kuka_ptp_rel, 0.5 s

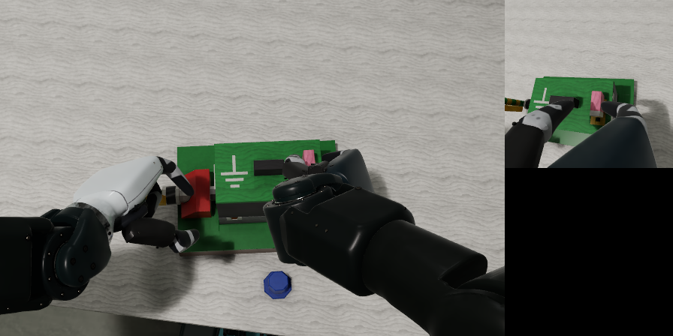R joints -129 -19 128 0 172 21 -61, 495 -37 215, 51 37 -77, 29 -92 -25, 29, tips -6 68 200, 0 113 197, -12 80 139, -35 88 135, -57 99 133. L joints -134 46 -139 -34 -96 10 33, 404 102 223, -8 -70 -71, 90 25 -35, 53, tips -17 69 178, -8 174 173, 5 111 123, 28 117 119, 51 127 115. Camera 196 -3 1006, 33 5 -94, 14 -99 0

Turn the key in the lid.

R: PTP_REL {A1 -0.46, A2 1.58, A3 3.16, A4 0.05, A5 0.28, A6 -1.40, A7 2.95}
R: GRIP(34.3)
L: PTP_REL {A1 2.13, A2 19.34, A3 -0.22, A4 -6.76, A5 3.29, A6 0.68, A7 -3.35}
L: GRIP(60.0)
